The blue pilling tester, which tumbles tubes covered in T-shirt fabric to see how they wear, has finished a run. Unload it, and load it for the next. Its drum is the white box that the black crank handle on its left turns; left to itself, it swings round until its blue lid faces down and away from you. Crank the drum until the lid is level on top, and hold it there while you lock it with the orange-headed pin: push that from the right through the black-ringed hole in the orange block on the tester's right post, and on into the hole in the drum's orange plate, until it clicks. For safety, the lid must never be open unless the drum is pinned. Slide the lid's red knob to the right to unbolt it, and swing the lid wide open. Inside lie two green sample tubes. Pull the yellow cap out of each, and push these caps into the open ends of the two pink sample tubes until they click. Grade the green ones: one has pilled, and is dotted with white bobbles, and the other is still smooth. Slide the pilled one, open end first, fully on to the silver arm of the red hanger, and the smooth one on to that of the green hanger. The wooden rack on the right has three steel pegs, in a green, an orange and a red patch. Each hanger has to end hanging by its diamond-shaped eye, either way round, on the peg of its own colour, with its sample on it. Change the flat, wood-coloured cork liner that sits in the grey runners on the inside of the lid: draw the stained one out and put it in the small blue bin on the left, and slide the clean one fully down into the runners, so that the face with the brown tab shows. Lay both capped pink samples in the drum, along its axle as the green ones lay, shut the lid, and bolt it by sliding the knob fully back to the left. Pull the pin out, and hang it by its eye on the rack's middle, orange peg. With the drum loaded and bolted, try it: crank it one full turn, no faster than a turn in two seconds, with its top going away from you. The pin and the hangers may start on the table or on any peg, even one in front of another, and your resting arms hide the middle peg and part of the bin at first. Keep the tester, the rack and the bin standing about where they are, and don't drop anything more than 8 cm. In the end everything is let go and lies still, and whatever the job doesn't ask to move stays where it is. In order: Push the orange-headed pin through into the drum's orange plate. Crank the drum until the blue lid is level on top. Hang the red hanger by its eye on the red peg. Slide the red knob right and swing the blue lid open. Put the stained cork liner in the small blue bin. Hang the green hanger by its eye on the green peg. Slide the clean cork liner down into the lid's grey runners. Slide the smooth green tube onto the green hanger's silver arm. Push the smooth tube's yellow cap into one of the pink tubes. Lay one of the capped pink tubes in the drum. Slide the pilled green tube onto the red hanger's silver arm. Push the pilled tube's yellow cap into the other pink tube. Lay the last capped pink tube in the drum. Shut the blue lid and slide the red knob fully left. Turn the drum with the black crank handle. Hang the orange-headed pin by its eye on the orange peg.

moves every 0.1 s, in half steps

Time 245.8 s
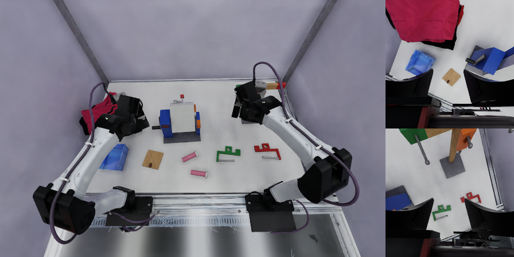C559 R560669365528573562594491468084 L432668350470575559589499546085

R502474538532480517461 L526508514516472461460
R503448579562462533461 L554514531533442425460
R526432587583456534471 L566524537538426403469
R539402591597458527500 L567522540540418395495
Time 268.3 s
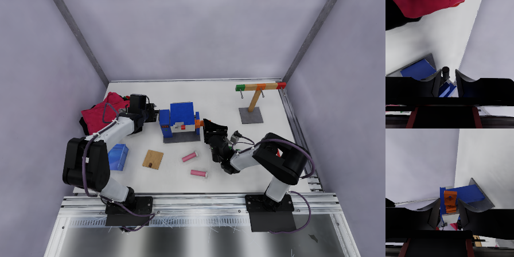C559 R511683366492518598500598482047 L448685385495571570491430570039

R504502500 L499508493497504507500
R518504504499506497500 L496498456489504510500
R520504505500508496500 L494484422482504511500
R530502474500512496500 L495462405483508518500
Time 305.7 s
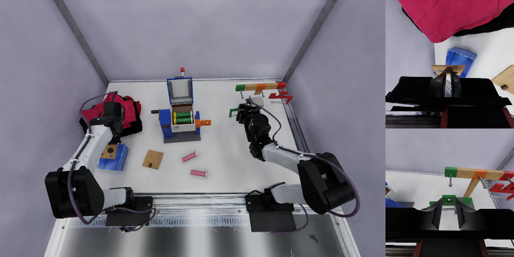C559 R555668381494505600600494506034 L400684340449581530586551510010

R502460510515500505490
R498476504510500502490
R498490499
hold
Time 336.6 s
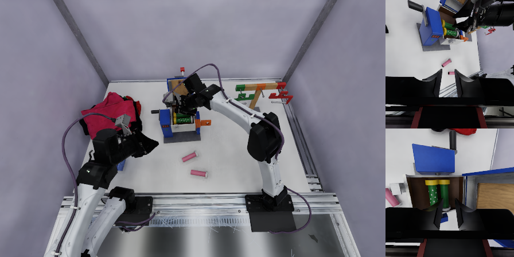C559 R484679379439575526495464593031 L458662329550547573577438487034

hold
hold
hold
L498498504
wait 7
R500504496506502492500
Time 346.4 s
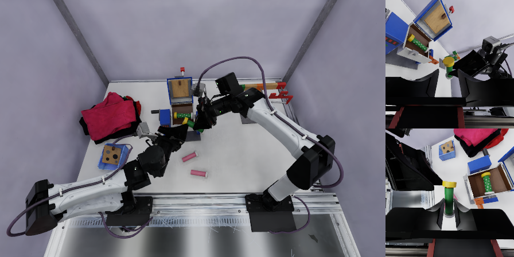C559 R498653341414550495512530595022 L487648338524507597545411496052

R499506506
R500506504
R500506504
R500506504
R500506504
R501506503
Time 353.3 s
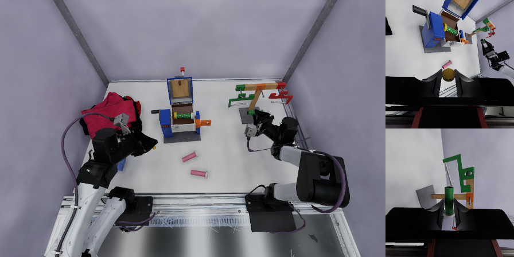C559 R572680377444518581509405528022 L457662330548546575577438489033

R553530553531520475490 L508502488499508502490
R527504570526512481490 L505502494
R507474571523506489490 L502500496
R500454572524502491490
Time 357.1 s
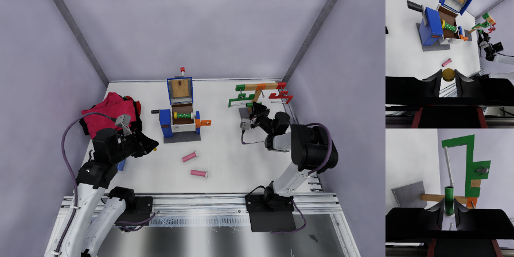C559 R572682392448513584501401516022 L458662329550547573577438486034

R477498498500492500490
R483500499500494500490
R486500498499494502490
R484500497499494502490
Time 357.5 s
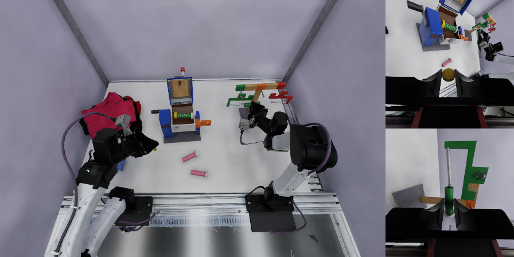C559 R570682392446513583500401515022 L458662329550547573577438486034

R484500497499494502490
R479500497499492502490
R479500497499492502490
R482502496499492502490
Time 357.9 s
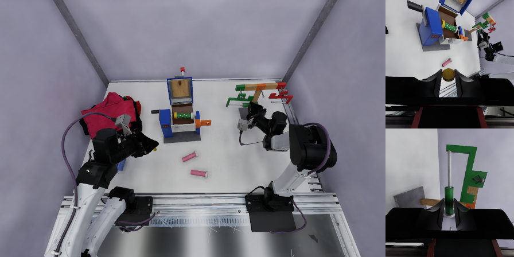C559 R567682392444513582500401515022 L458662329550547573577438486034

R486500498499494502490
R492500498
R494502499
R496502500
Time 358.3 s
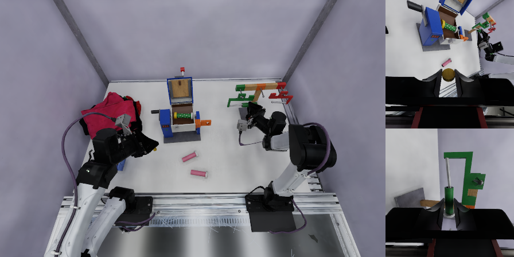C559 R566682391443512582500401515022 L458662329550547573577438486034

R496502498
R496502498
hold
hold
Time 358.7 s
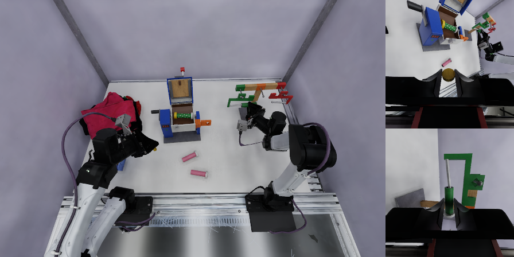C559 R566682391442512581500401515022 L458662329550547573577438486034

hold
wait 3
R491502500498500499490
R478502499498498499490
R468502498498496499490
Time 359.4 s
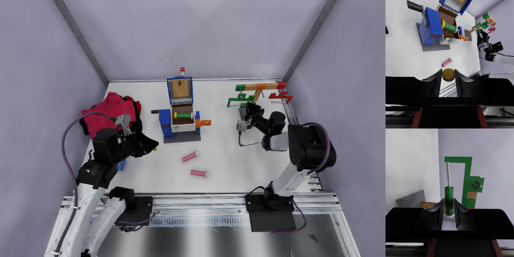C559 R563682391441512579500401515022 L458662329550547573577438486034

R466502497498496499490
R470502499499496497490
R472502498
R472502498499498497490
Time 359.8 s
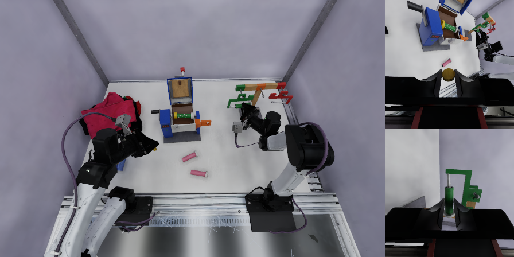C559 R557682390437512577499401515022 L458662329550547573577438486034

R476502500
R482502501498500499490
R487502500
R488502501498500499490
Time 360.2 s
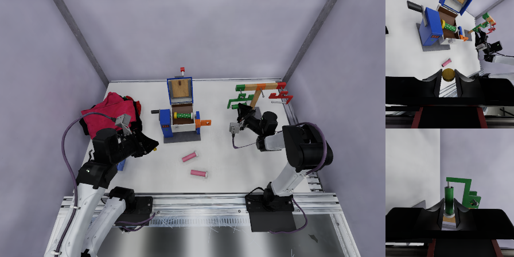C559 R553682389435513575498401515022 L458662329550547573577438486034

R488502501
R489502499498500499490
R491500500
R495502502
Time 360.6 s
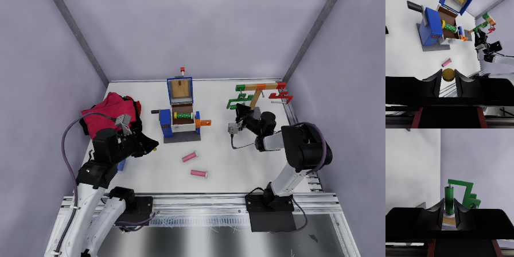C559 R551682389434513574498401515022 L458662329550547573577438486034

hold
hold
hold
hold
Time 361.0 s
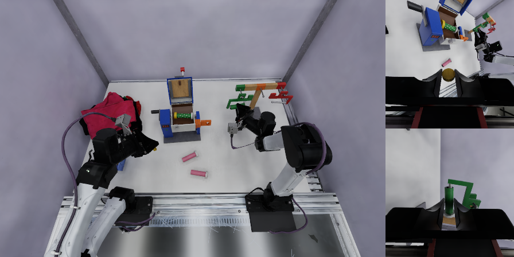C559 R551682389435513575498401515022 L458662329550547573577438486034

R499500502498500499516
R499500502498500499516
R499500502500500500515
hold
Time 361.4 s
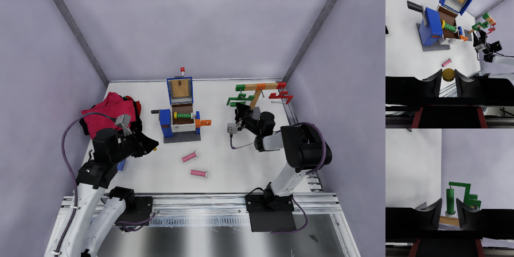C559 R550683389435514574497401516037 L458662329550547573577438486034

R503496503
R504496502
R504496502
R504494491
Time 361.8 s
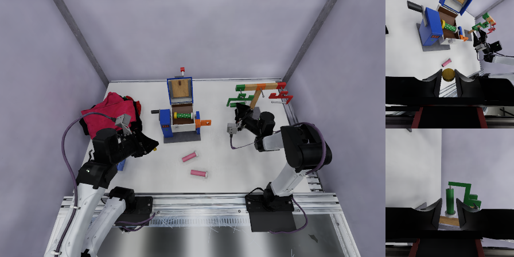C559 R550683389434514574497401516037 L458662329550547573577438486034

R506492478
R510490454500500500509
R515488430500500500509
R508498411485500504506
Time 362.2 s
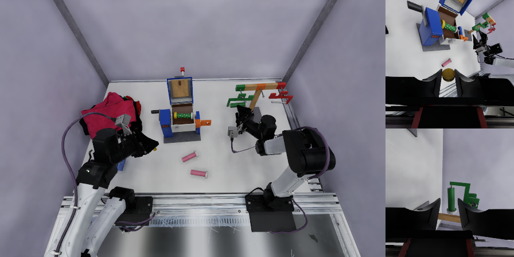C559 R551682382434514574497401517046 L458662329550547573577438486034

R501520403468500507500
R479556389430500518500
R458586372397502527500
R440590362379506528500
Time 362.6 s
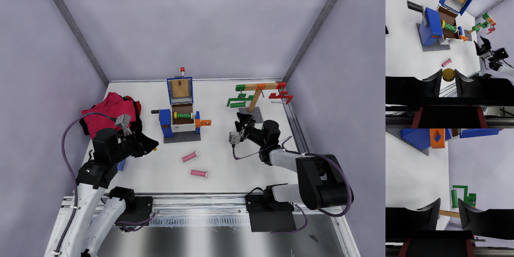C559 R547682368431524569505407538046 L458662329550547573577438486034

R439592355372510525500
R437580354370518515500
R434558357374524506500
R426548351380528493500
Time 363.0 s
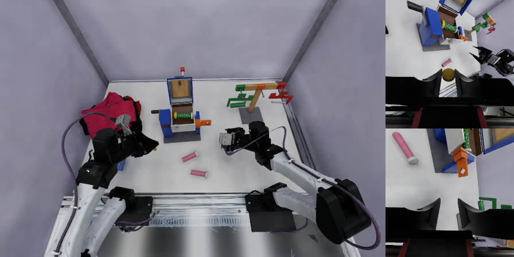C559 R531687348427549548512441579046 L458662329550547573577438486034

R428546350384532484500
R431548349394536471500
R433550354402538459500
R422544365424530454500
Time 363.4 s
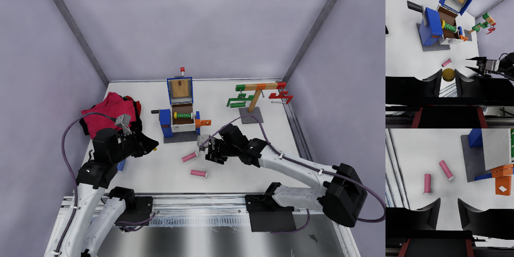C559 R514691324437574522513483598046 L458662329550547573577438486034

R411534377443520456500
R444548421467516467500
R479564459481516478500
R512554492491516487500
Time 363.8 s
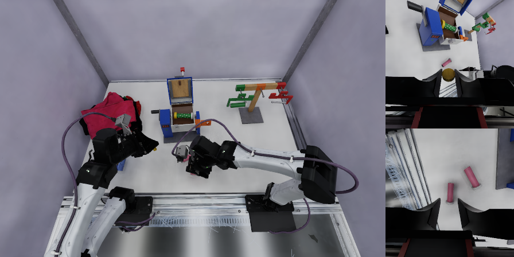C559 R502697310449586508515499599046 L458662329550547573577438486034

R517534506497512492500
R511520505500506496500
R508514506
R509514504
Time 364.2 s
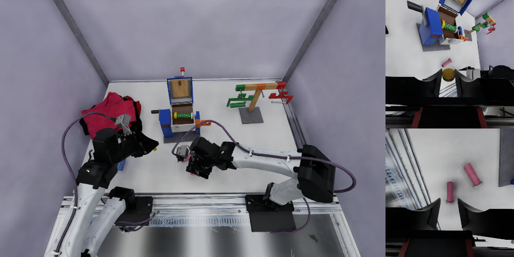C559 R503698311451587509518500598046 L458662329550547573577438486034

R511514505
R510514502
R508510502
R505506503
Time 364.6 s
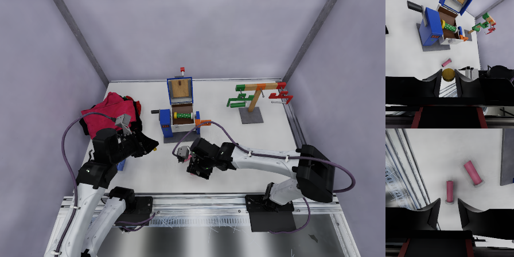C559 R504700311452587510518499598046 L458662329550547573577438486034

R503500503
hold
hold
hold
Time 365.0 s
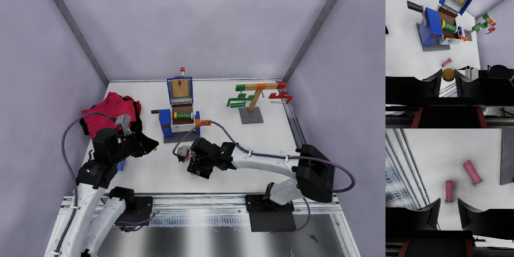C559 R504700311452587510519499598046 L458662329550547573577438486034

hold
R489518504502500505500
R480536506503500508500
R480536506503500508500
R480536506502500505500
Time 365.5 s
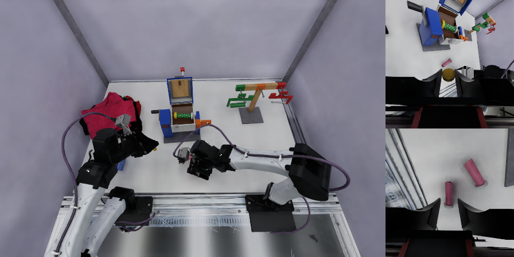C559 R504706311452587510519499598046 L458662329550547573577438486034

R480526506504500506500
R482526505504500506500
R491528500501500503500
R495524497
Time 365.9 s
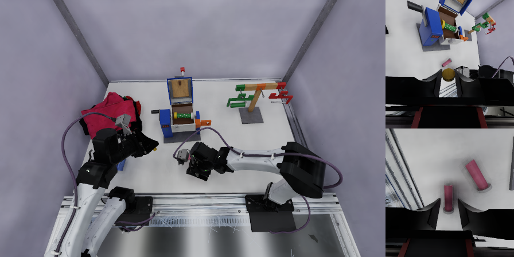C559 R503710312451587511519499598046 L458662329550547573577438486034

R495518497499500502500
R497516497500500500500
R497516497
R500518496499500497500
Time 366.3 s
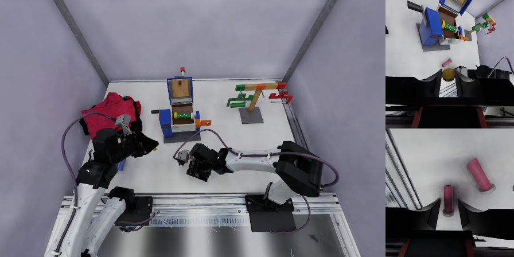C559 R503713312451587511519499598046 L458662329550547573577438486034

R500514496
R498508495
R498504495
R498502495
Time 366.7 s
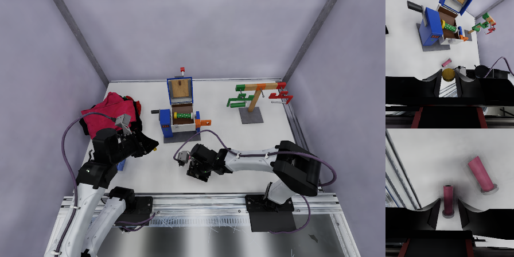C559 R503714312452587510519499598046 L458662329550547573577438486034

R498502495
R498502495
R497500497
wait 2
R499500497498500499460
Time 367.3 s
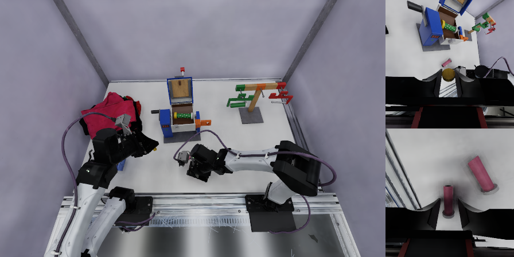C559 R503714312452587510520499598040 L458662329550547573577438486034

R499500497498500499460
R499500497500498500467
R498500499500498500479
R498500499500498500479
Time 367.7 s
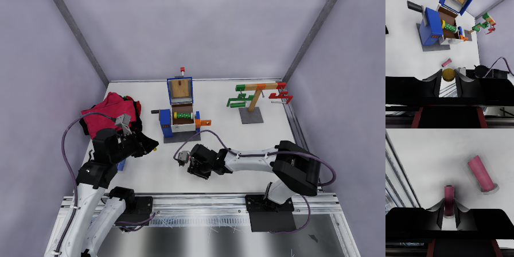C559 R503715312452587511520499598023 L458662329550547573577438486034

R498500499500498500479
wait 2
R513476491496498494490
R529452485493500486490
R529420485481508489490
R525388489474516495490
R509354515454540509490 L546494543476482462490
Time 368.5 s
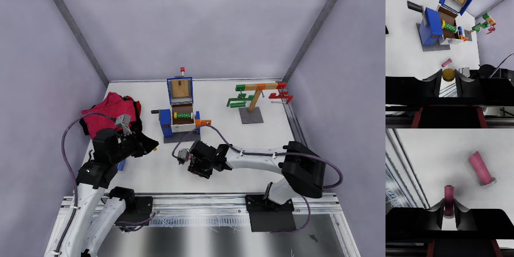C559 R505706310457590505522505597023 L458662329550547573577437487034

R506338536434562518490 L589484588450466426490
R510334555424576522490 L619500610431460415490
R514334555419580522490 L621512615424458421490
R512344565429570525490 L601500600438458434490
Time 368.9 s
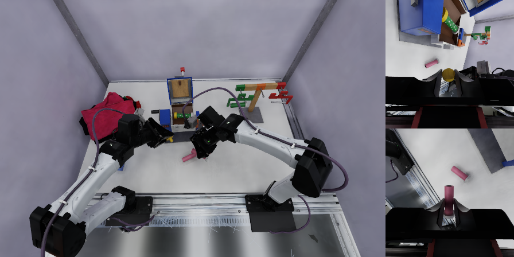C559 R504680324445583501553534578023 L474669342555557561554420525034

R508354579439564527490 L589484588451462444490
R508402550456542519490 L576478568466468455490
R507442514468524512490 L566486553469474466490
R505476480478508505490 L557488515481484478490
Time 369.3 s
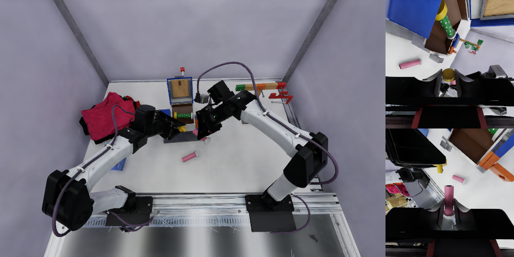C559 R504667336438578501565551557023 L486669352558558557533419548034

R501484474483502503490 L552484489491492487490
R499484482489500504490 L534484483499496493490
R500484487494500504490 L518486491
R500484491 L502486501
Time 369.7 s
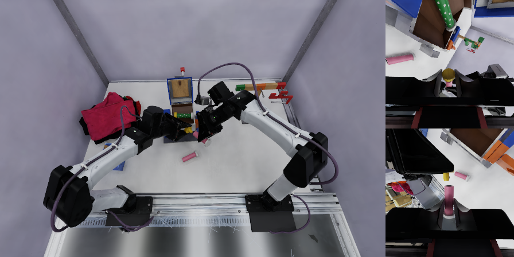C559 R504666333438578497565554553023 L492669350560558556530420551034

R499486497 L499488502
R498488499 L497488501
R499490502 L497488501
R500494500 L498490499
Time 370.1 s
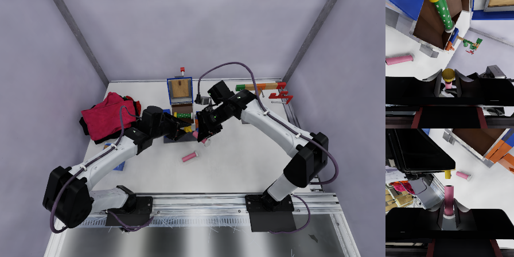C559 R504665333437578496565555553023 L492668350559557557529419551034

R502496501 L500494500
hold
hold
hold
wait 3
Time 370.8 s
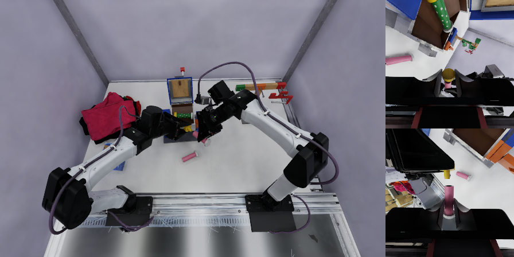C559 R504665333437577497565555553023 L491667350559556558529418550034

hold
hold
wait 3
L506502496497502501490
L511500494497504501490
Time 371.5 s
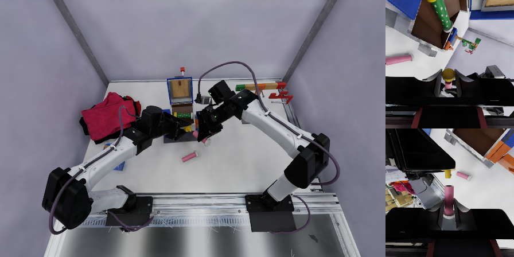C559 R504664333437577497564555553023 L492667350559556558529418550034

L511500494
L512502492497506501490
L512504492
L512506492
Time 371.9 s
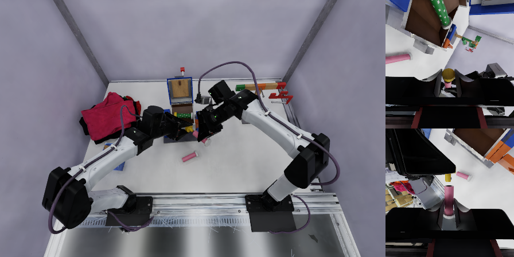C559 R504664333437577497564555553023 L493666349560556557530418549034

L510506493
L503506497
L500506500
L500506500
L500506500
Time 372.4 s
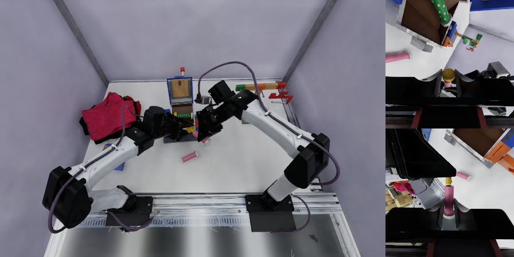C559 R504665333436577497564555553023 L494666349561556556530418549034

L500506500
L500506500
L498504499
L498504499
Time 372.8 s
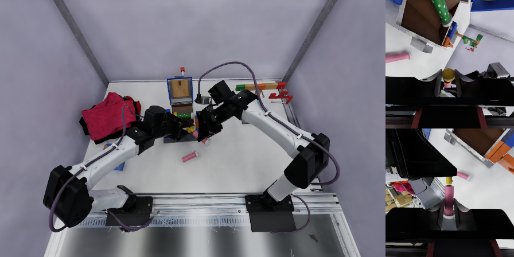C559 R504665333437577497565555553023 L495667349561557556530419550034

hold
hold
hold
hold
hold
L499502497
L500502496
L500502496
L500502496
L500502496
L500502496
L500502496
L499502497
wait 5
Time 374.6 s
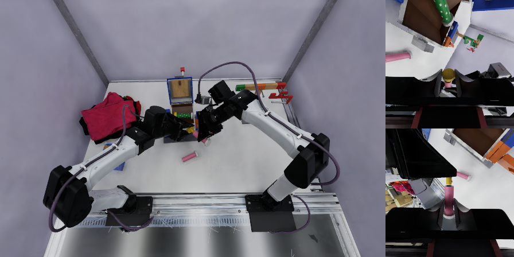C559 R504665333437577497565555553023 L495667349561557555531419550034

L499502497
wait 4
L504500495500504500490
L509500491
L512500488500506500490
